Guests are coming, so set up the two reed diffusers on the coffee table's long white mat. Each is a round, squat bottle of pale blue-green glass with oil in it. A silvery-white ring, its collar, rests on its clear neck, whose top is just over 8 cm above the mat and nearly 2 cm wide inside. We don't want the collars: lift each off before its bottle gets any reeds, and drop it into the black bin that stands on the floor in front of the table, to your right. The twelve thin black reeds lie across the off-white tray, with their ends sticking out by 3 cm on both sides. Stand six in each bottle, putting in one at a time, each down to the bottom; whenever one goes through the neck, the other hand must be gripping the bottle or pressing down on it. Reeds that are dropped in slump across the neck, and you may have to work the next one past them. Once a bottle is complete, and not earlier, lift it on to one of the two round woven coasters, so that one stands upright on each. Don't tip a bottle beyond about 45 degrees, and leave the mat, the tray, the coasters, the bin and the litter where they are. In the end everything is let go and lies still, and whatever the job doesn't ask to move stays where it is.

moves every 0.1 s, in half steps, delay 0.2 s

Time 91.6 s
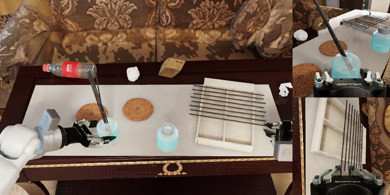C547 R592708413486559579506421560016e639657270 L471717418571549550558500418068e384680296

R518508503498504504500
R517504501498504504500
R517506501498504504500
R517506501498504504500
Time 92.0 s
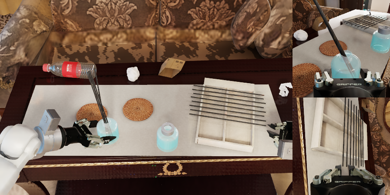C547 R595710413486560578511422562016e639658270 L471717418571549550558500418068e384680296

R515506502499504505500
R511502503
R505500501
R501496502
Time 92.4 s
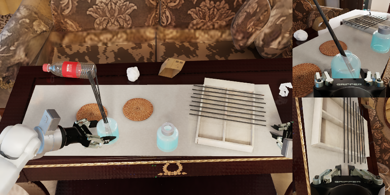C547 R598711413486561578515424563016e639659270 L471717418571549550558500418068e384680296

R501496502
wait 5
R489514521
R479528539
R476532541
R485528533
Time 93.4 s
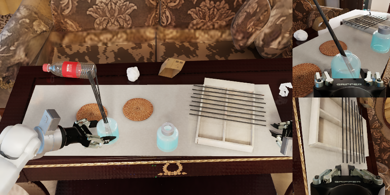C547 R597712416486561578515423562016e639660272 L471717418571549550558500418068e384680296

R494518520
R496512512
R501508506499502498485
R499506503499500498485
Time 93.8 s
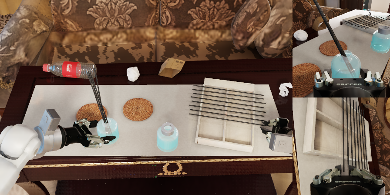C547 R593717422485561578515423562016e636663278 L471717418571549550558500418068e384680296

R500502500499500498493
hold
hold
hold
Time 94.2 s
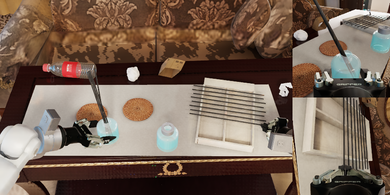C547 R594717422486561578515424563002e636663279 L471717418571549550558500418068e384680296

R499452505507490489499
R498404508513480478499
R487376522519476477499
R474376530520476476499
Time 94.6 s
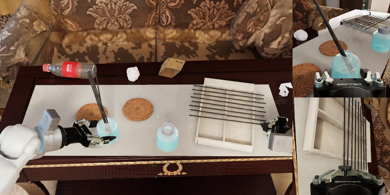C547 R593713422486561578507422562002e636662279 L471717418571549550558500418068e384680296

R479426520513486487499
R489466509506496499499e498506504
R499490503e498508501
hold
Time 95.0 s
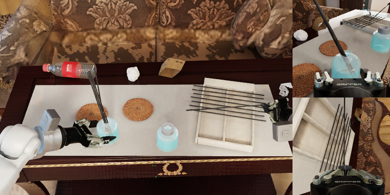C547 R590696426483555582490417554002e636658280 L471717418571549550558500418068e384680296

hold
hold
hold
hold
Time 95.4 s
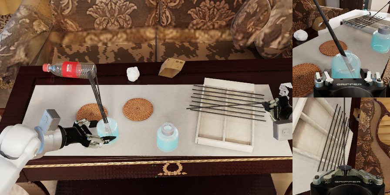C547 R590695426483555582490416554002e636659280 L471717418571549550558500418068e384680296

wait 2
R474470516505490490499
R451440532513480478499
R440414539517476478499
R445416536516480481499
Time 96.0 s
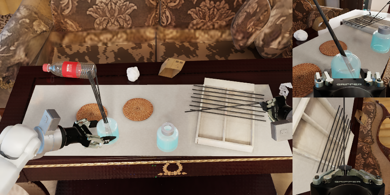C547 R587693428482554582482416552002e635659282 L471717418571549550558500418068e384680296

R449426531515484482499
R448430527513482483499
R451434523511484484499
R455434523511486484499
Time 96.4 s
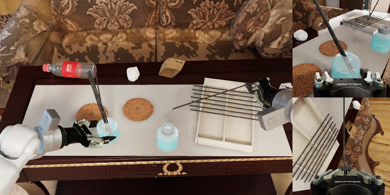C547 R574680434476549584463416539002e631657290 L471717418571549550558500418068e384680296

R451438520511486484499
R453438519512486486499e479494531
R449440517513486483499e479494531
R448442515512486486499
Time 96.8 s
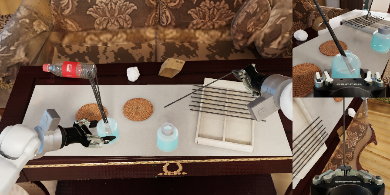C547 R564670438472546584449419528002e628655296 L471717418571549550558500418068e384680296

R442446509512484486499
R446444507513486483499
R442448505513484483499
R438448502513484483499
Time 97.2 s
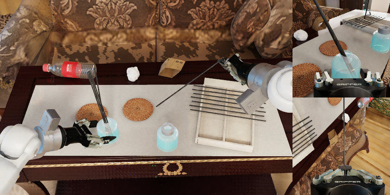C547 R552662440468544584438423516002e623654302 L471717418571549550558500418068e384680296

R441452499513484483499
R436454495513484483499
R438458494513484483499
R433458489513484483499e479492522
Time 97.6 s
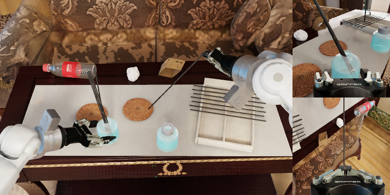C547 R539655440463542583427431502002e619651307 L471717418571549550558500418068e384680296

R434460488514484484499e479494522
R432462485512484486499
R435468486511484484499
R432462485513484483499
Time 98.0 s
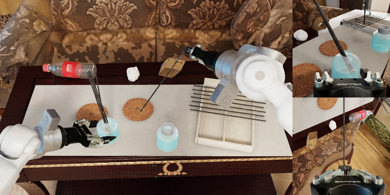C547 R526650438458540582420441488002e615649312 L471717418571549550558500418068e384680296

R433464482513484483499
R434466480514484484499
R434468480512484486499
R434472480511484484499
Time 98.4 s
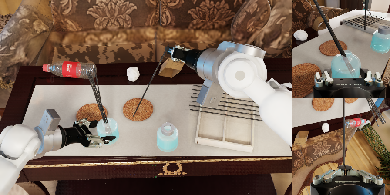C547 R512646434453539579416452475002e610646316 L471717418571549550558500418068e384680296

R432470481513486483499
R435472481514486484499
R433476482512484486499
R434480484511484484499
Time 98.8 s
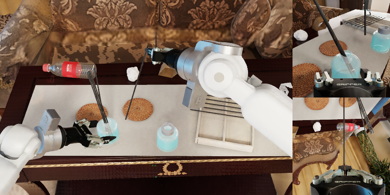C547 R498644430449539577415464462002e605643320 L471717418571549550558500418068e384680296

R433480487513486483499
R433480489514486484499
R438484491512486486499e467456511
R452488494509490488499e474454507
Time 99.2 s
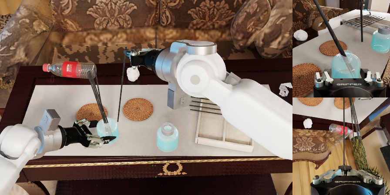C547 R483643426445540573417477450002e598639323 L471717418571549550558500418068e384680296

R464484499510492489499
R479484501506496494499
R486488499504498495499
R483486499506496494499e491464496
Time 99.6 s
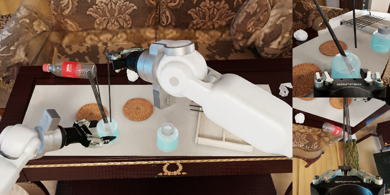C547 R473643425442541570420485442002e593633325 L471717418571549550558500418068e384680296

R480486498506494494499e490458495
R488484500507498496499
R489486502507498496499
R487488498506498494499
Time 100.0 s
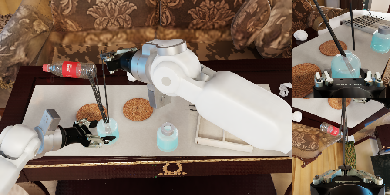C547 R469643424441541569421489439002e591629326 L471717418571549550558500418068e384680296

R487486498505498497499e490468495
R488484500505498497499e491464494
R497484502
R498484501
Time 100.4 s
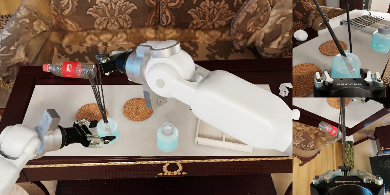C547 R466644424440542569422492438002e589627326 L471717418571549550558500418068e384680296

R501486502
R501486502
R501484502
R501484502
R500488500
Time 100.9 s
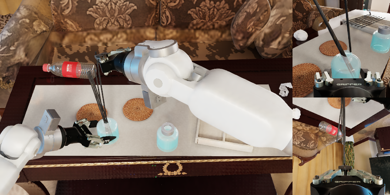C547 R466644424441542569422493437002e588625326 L471717418571549550558500418068e384680296

R500494500
hold
hold
hold
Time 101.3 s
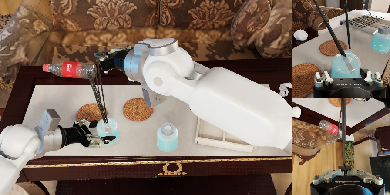C547 R466642424441541569422494437002e588624325 L471717418571549550558500418068e384680296

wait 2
R498502504
R495504508
R495510508
R497514507
R499520503e501492497
R501526502e502492496
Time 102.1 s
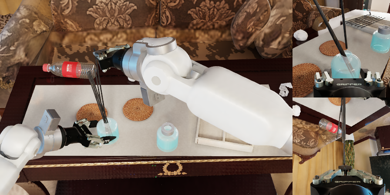C547 R465642425441541570422494437002e587624326 L471717418571549550558500418068e384680296

R503520498
R501514497
R501516497
R503520498
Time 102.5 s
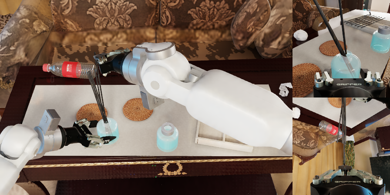C547 R465645425441541569422494437002e587623325 L471717418571549550558500418068e384680296

R503524498
R504530500
R502534499
R504534500
